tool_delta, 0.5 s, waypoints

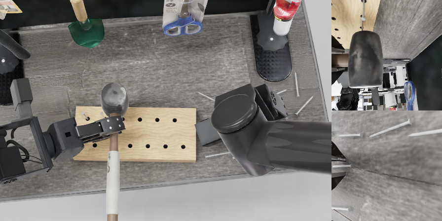R 240 1092 309, 46 88 11, -24 0 97, 18. L -97 991 275, 87 35 35, 36 -93 4, 21. Camera 1112, 0 96 30, 100 0 0

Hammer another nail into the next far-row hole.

R501499501500500500498 L499501498500500500479
